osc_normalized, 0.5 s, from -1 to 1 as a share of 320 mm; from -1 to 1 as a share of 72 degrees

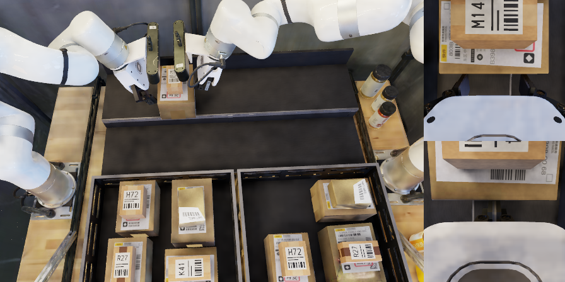R 247 77 190, -2 31 -95, 100 4 0, 0. L 242 217 183, 1 -39 -92, -100 -3 0, 78. Camera -321 50 988, 43 0 -90, -4 -100 -2

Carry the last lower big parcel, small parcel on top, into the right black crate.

[-0.207, -0.185, 0.005, -0.007, -0.002, -0.006, 1.00, -0.208, -0.191, 0.002, 0.000, 0.000, 0.000, -0.75]
